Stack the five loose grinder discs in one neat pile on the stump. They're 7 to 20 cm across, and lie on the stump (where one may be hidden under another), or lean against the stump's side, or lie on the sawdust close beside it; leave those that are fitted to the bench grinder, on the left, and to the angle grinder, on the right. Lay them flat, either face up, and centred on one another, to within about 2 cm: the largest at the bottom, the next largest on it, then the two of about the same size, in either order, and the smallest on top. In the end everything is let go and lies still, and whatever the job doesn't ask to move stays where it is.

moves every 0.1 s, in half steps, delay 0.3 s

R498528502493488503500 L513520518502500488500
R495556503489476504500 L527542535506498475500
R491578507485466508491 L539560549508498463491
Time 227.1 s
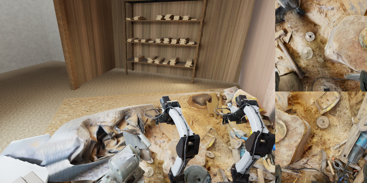C524 R669667483501589546600497503098 L551669480500588548600499504098

R490580511486460510491 L546560558511496457491
R489562517491462509494 L544536557516496462494
R488562514493462509494 L546534558516496460493
R484566514492460511494 L550540558515498456494
R485560508492464511500 L547540552512500459500
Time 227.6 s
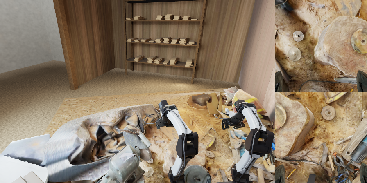C524 R669682482492594533598502519090 L556681486513587548598482506090

R483566503494462515494 L551544548511500457494
R482570499495460517494 L555546549511500455494
R483560495497466518500 L550538540508502461500
R479564493497464520493 L553540539507504459493
R477566490500462524493 L554540541509504455493
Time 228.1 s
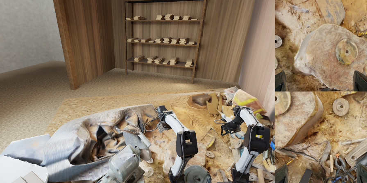C524 R668695482481595523592509538080 L563692494531580552591460508079

R478560488500466524500 L552538532508504459500
R474564486498464526494 L556542527505506456494
R470564483500462526494 L558538527503508456494
R472554483500466524500 L553530523504508460500
R470558475503468531493 L554536517501508458494
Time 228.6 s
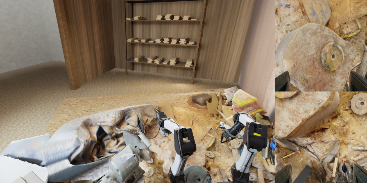C524 R666709480468594514582520554071 L570703499548571552580440508071

R466556470509468536493 L557538513501508456494
R466548470509474534500 L553530510500508460500
R463548468511472536493 L554534504498512459493
R461548467514472539493 L556530503499512455493
R464542470511476534500 L550524502500512462500
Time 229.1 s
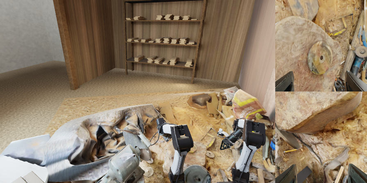C524 R663723473452588505567533567062 L579714501564559549564424509063

R459542463514478539493 L554530492496514459494
R453540462520478540493 L556528491497516457494
R459530465516482537500 L546520489498516463500
R453528462520484540493 L547526487494516461494
R451526462526486542493 L546522489495518457494
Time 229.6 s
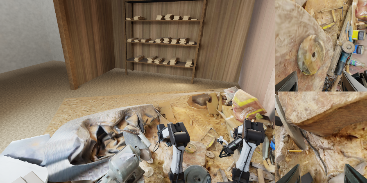C524 R658734466437578502550539577049 L586722500577546544546412510051

R455518463520490538500 L540516490496516463500
R451520464520490540493 L540522488498512473500
R450520470524490538493 L535516493504508485500
R456514473519492535500 L529512496506508489500
R457514477512490524500 L524518500503506492500
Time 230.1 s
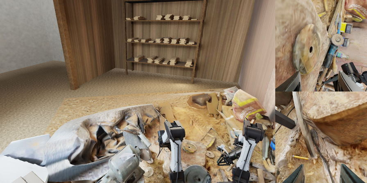C524 R651742458423564501535539585040 L592731499587533536529406515046

R463512490512490516500 L520518501503504494500
R461514488506488513500 L520520499503504494500
R464510486500490512500 L519520497501504496500
R469506489498492512500 L513512496
R471502489496496512500 L509504497
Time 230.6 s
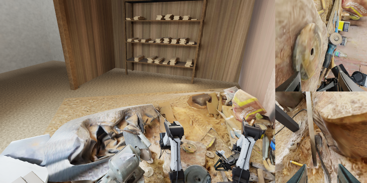C524 R645749453417556499523535591037 L596735499589529536527404512046

R472502487494496511500 L507502495
R472500487492496511500 L505504493
R474498488492498511500 L505506493
R474498486490498511500 L505506493
R474498486490500511500 L505506493
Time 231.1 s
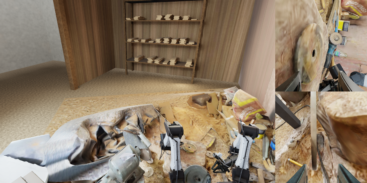C524 R642753452417556495516532593037 L597736500589528536526404511046

R476494486488500512500 L505506493
R480488487488502512500 L505506493
R483486489488504512500 L505506493
R485484492490506511500 L505504493
R487484492490506511500 L505504493
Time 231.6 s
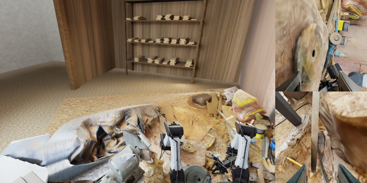C524 R640755451418556492513532594037 L597736500589528536526404511046

R485482490488504510500 L505502495
R485482490488504512500 L503500494
R485482490488504512500 L503500496
R485482490488504512500 L503500496
R485482490488504512500 L503500496
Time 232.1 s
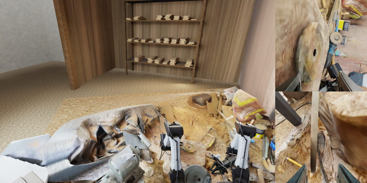C524 R640755451418556493513531594037 L598736499589529535526404511046

R485482490488504512500 L503500496
R487482490488504510500 L503500496
R489482490489504508500 L503500496
R490484488489504508500 L503500496
R490484488489502508500 L503500496
R490484488489502508500 L503500496
R490484488489502508500
R490484488489502508500
R490484488489502508500
R490484488489502508500
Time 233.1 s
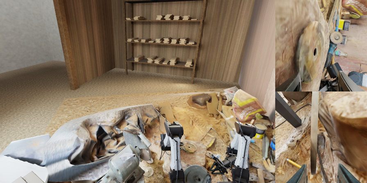C524 R640755452417555493513532594037 L598737499589529535526404512046

R490484488489502508500
R490484488489502508500
R489486490489502508500
R493490493493502505500
R495494495495502503500
R496496497
R498496498
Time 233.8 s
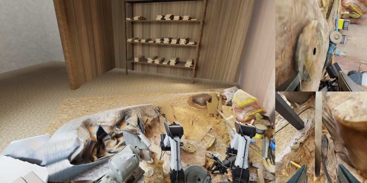C524 R639754451415552492513535593037 L598737499589528535526404512046

R498496498 L500504498
R499496496 L501510496
R498496498 L501512496
R498498498 L501514496
R498498498 L502512498
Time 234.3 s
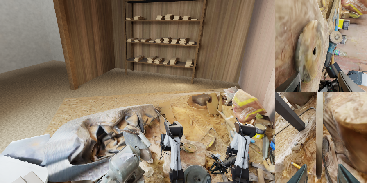C524 R638753451415552492513536592037 L598737498589528535526404512046

L502510498
L502512500
L500512502
L499514504
R498498498 L499518504
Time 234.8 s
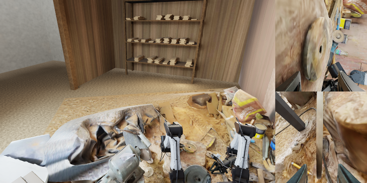C524 R638753451415552492513536592037 L598740497590528534526404512046

L499524504
L500500500500500500500
L500500500500500500500
hold
hold
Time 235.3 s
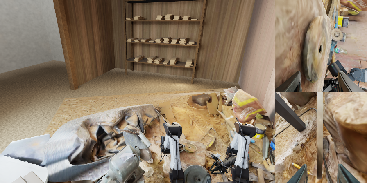C524 R638753450415552492513537592037 L599740497591525533524403508046

hold
R496500497 L500506500497498504500
R491502494 L500508500495498507500
R490504496 L502510502494498509500
R490506502 L502514502492496511500
R491510509509500497500 L502516502490494515500
R493510509509500497500 L500518502490494515500
R492512511509502497500 L503518505490494515500
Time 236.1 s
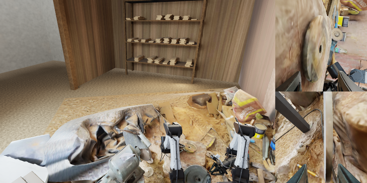C524 R636753448414550489512540591037 L599740497591526533524403508046

R492512513510502498500 L505518505490494513500
R494512513510502498500 L505518505492494513500
R494514515511502496500 L505518507492494511500
R492514515511502496500 L507518509492492511500
R492514513509502497500 L507518509490492511500
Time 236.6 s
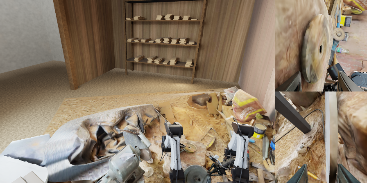C524 R633754447414550489512541591037 L601740497590528532527404509045

R493514517510502498500 L509516509491492509500
R493514519510502498500 L508518511491492509500
R492514515510502498500 L506516511493492509500
R490514515509502497500 L506516511493492509500
R489516517509504497500 L506516513493492509500
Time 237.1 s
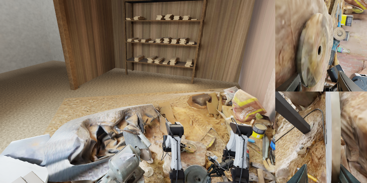C524 R631755446415551489512540591037 L603740498590529531528404510045

R491514517508502499500 L506516513494492509500
R497512518510504500500 L508516515495492507500
R501508516510504500500 L510516516495492507500
R502508514508502499500 L506516515495492507500
R502508514508502499500 L502518514495492507500
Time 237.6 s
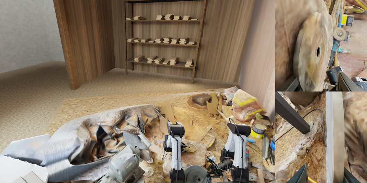C524 R629757446415551489512540591037 L605740498590530531528405510045

R502506514508502499500 L496518512495492507500
R502506512508502499500 L496518512495492507500
R502506512508500499500 L496518512495492507500
R502506512508500499500 L496516510495494507500
R502506512508500499500 L496516510495494505500
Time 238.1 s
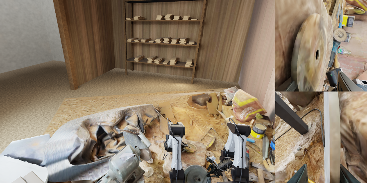C524 R629757447415552490513539591037 L607740499590531532529405511045

R502506510506500499500 L496516510495494505500
R502506510506500499500 L496518510495494507500
R501506508506500499500 L494518511497494508500
R501506508506500499500 L494518511497494508500
R501506508506500499500 L494518509497494508500
R502506510508500499500 L496518512497494508500
R502506510506502499500 L496518512497494508500
R501506508506500499500 L494518509497494508500
R501504508 L494518509497494508500
R503504509 L494518509497494508500
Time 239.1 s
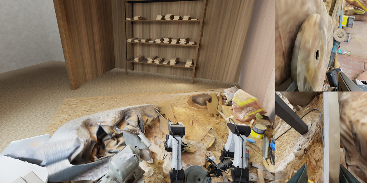C524 R629757447415552490513539591037 L607740499590531532529405511045

R503504509 L494518509495494507500
R501504506 L494518509495494507500
R501504504 L495516507495494505500
R501504504 L495516507497494506500
R503504509 L495516507497494506500
R503504509 L495516507497494506500
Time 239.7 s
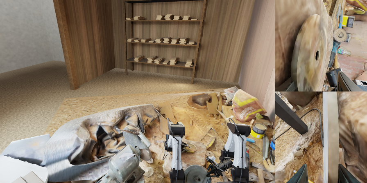C524 R629757447415552490513539591037 L607740499590531532529405512045

R501504506 L495516507497494506500
R501504504 L495516505497494506500
R501504506 L495516505495494505500
R503504509506502501481 L495510505495494505485
R502506510506502501481 L497506504495494505485
R502506512506502501472 L500496502497496506477
R502506512504500501482 L502484502500498502484
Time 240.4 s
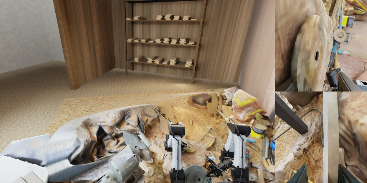C524 R629757447415552490513539591028 L607741500589532533530405512039

R501506506502500500492 L502476500500498500477
R501504504500500502492 L504470499500500500484
R501480506498504502492 L504472499502500500492
R501456508495506503492 L500486498498498502493
R500432510493508505492 L498480498496498501494
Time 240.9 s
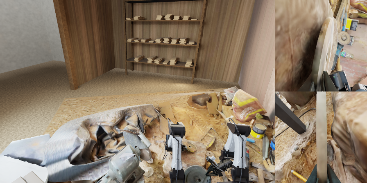C524 R629758448415552491513537592009 L607740500588533533530406513008

R499412508488512510492 L498464498496498501495
R497400506477518515492 L496450499498498502495
R499394506469522519492 L492440501
R504388513460530522492 L470438511504492501495
R505384519455536527492 L448440520506486499495
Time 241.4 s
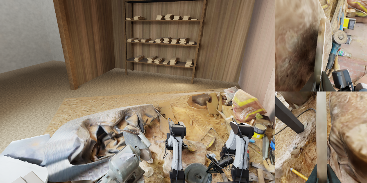C524 R631750450417556493515535592009 L607738500588535533532406516006

R500406514461530526492 L454452521508486499495
R497406518461532528492 L439458527508482499495
R498404524461534530492 L431460528510480500495
R498410526467532527492 L437460525510484498495
R500412536469536530492 L427456527512480498495
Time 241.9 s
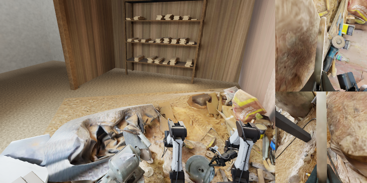C524 R634738453415552494525551582009 L601733501585537538531407520006

R500416536467538529492 L427456527512480500495
R499426532469534528492 L438456523512484500495
R502428541467536529492 L435456524512484500495
R504428551465540529492 L435454526512484500495
R508432562461546530492 L450456524514488500495
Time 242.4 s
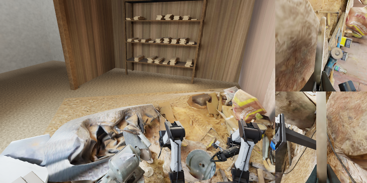C524 R636730457412547497533566567009 L587731506578537550528407526006

R510438564457548532492 L466454521516494501495
R510448566454550533492 L487454518516500501495
R510454568454550535492 L491454517516500501495
R511464573456550534492 L493452517516500501495
R514472581461550532492 L494454515516500501495
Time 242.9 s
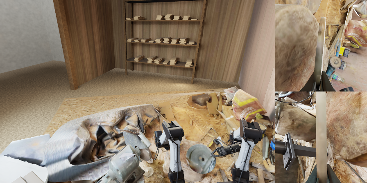C524 R639725465410543505541579546009 L580732507574538555526408529006

R515480583465548529492 L493454517516500501495
R514484581473544528492 L492454515516502501495
R512482577480540527492 L492454515516502501495
R508478564490532527492 L494454515516502501495
R507474556494526525492 L494454515516502501495
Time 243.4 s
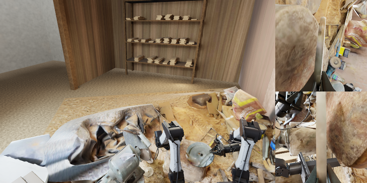C524 R641726473410540514542590511009 L580731507574538555526408529006

R504472549498524526492 L493454517518502501495
R505472547498522526492 L493454517518502501495
R505474547502520525492 L493452517518502501495
R505476545503518523492 L493452517518502501495
R505478545505518521492 L493454517518502501495
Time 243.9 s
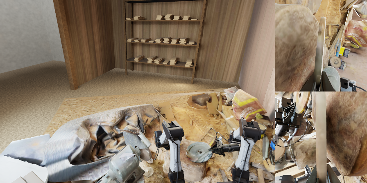C524 R642728479411540521540592493009 L580732507574539555526408530006

R504476539507514517492 L493454517518502501495
R503476535512510516492 L493454517518502501495
R503474531516508513492 L493452517518502501495
R504474529519506511492 L493452517518502501495
R502474527519504511492 L494458515516502501495
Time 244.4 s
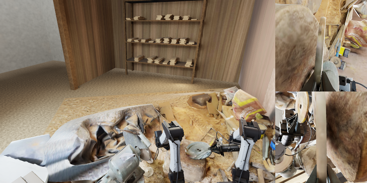C524 R643729482411538525534592483009 L580732507574539555526408530006

R502474525519504509492 L494466511514502500495
R502474525519504509492 L494468509512502500495
R503474523519502509492 L494468509512502500495
R503472523519502509492 L494468509512502500495
R503472523519502509492 L494468509512502500495
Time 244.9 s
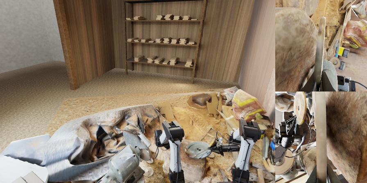C524 R643729482411537527533593483009 L580730508574538556526408528006

R503472523519502509492 L494468509512502500495
R503472523519502509492 L495472507510502500495
R503472523519502509492 L497482504508502499495
R503472523519502509492 L500492500
R503474523519502509492
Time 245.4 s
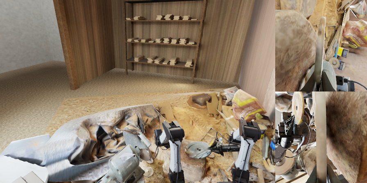C524 R643729482411537527533593482009 L579727509574536557526407524006

R503474523517502509492
R501474518513502510492
R500474514510502512492
R498476512510502512492
R498476510508502511492
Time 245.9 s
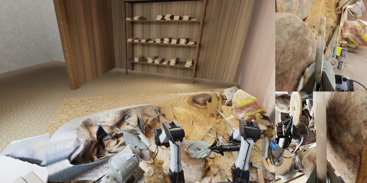C524 R643729484411537528535593486009 L579726509574535557526406523006

R498476510508502511492
R498476510508502513492
R498476510508502513492
R498476510506504513492
R496476510506504513492
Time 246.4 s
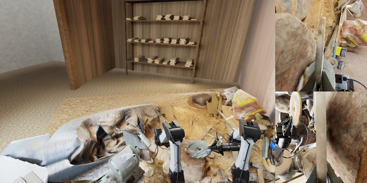C524 R643729484412537528535593487009 L579725509574534557526406522006

R496476510506504513492
R496476510506504513492
R497476508504502513492
R495476505504502513492
R495476505504502515492
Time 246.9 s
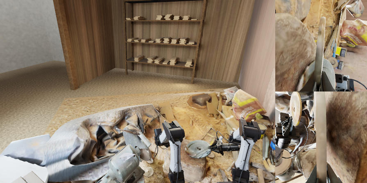C524 R644729484412537529535593488009 L579725509574534557526406522006

R495484505504502513492
R495494505504502513492
R495504505504502513492
R493512505504502513492
R493518505504502513492
R493522503503502509492
R494526501501502506514
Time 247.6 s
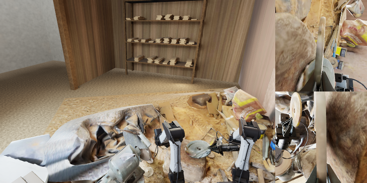C524 R643730485411535529533594489009 L579726509574534557526406522006

R496528499
R496532499500500502513
R496536497
R497538493498500500509
R497538493498500498509
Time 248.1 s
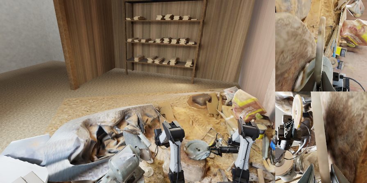C524 R643734486410531531529595491022 L579726509574534557526406522006

R497540493498500498513
R497540493496500497509
R497542493496500497512
R497542493496500497508
R497542493496500497513
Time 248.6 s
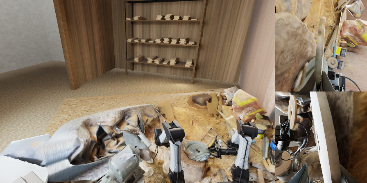C524 R643739486410530531529595491039 L579726509574534557526406522006

R500556490493498493509
R500558488490498486505
R502562486487496480500
R526560488486506475500 L524502490500506500495
R552558492486516474500 L546504479500514500495
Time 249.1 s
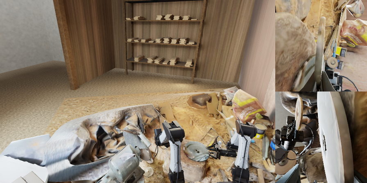C524 R642738487408518534518598495054 L579726509574534557526406522006

R573558497484524475500 L568504468500520500495
R593558502484532475500 L582500466502526500495
R579564510477520466505 L584496467504526501495
R556566519470506461505 L582496468504526501495
R539574533461492453508 L580496466504526499495
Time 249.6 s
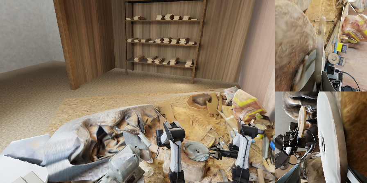C524 R651740488413521544520598492054 L586727505578535551528407522006

R531582533455488450505 L580498466504526499495
R526588526450486448508 L581498464504526499495
R525592518446488447506 L581498464504526499495
R532588517446488443508 L580500466502526498495
R538586518446490441505 L578502466502524498495
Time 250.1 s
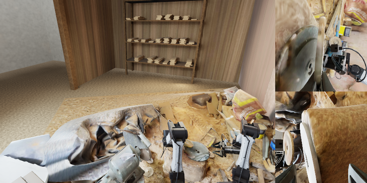C524 R660745499419542541539591485065 L602728498586535537531406517006

R540580516449492439508 L576504465500524498495
R545578513449492439506 L574508467498522500495
R547572509451494438508 L550510479496514499495
R551570510454494434505 L528512492496506499495
R551562508456494432508 L512508504
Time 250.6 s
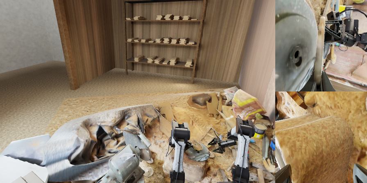C524 R663752510432569524564572474077 L617727490591534523533406508006

R555558509458494433506 L507508507
R557550509462496431508 L505508505
R562546508464498430506 L505508505
R562544506467498428508 L505510505
R562544506469498426506 L505510505
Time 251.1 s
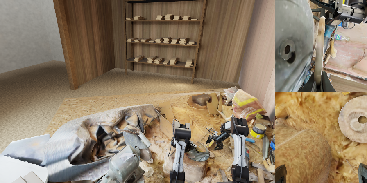C524 R667757520455589509584546470089 L620727488592533520533406507006

R553560498473500439500 L505510505
R548568489476502450500 L506510503
R545572485480504460500 L506508503
R543554484485504467500 L503506505
R536544487488504472500 L503504507
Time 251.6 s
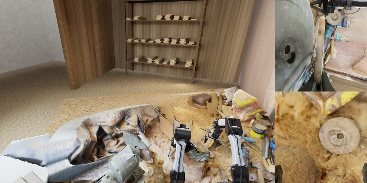C524 R670762526481598499594518471097 L620728488592533520533406507006

R531538493492504476500 L503504505
R529540494494504477500 L503504505
R528544492493502479500 L503504505
R528544492493502479500 L503504505
R527544494495502479500 L503504505
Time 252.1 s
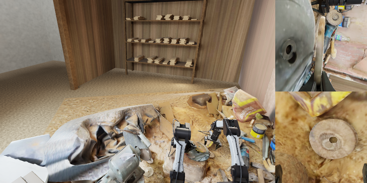C524 R671767525485599494594513470097 L620728488592534520533406508006

R527546494496502477500 L503504507
R527540496496502477500 L503502507
R530534492495502479500 L503500505
R530532491493502479500 L503498505
R532528491493502479500 L503498505
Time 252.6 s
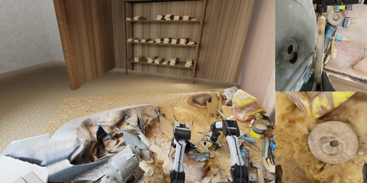C524 R670770526485599495594513470097 L620729488592534519533406509006

R532528491493502479500 L502498502
R532526491495502479500 L501498504
R531524493495502479500 L504498503
R531524493495502479500 L504498503
R532524491495502479500 L501498504
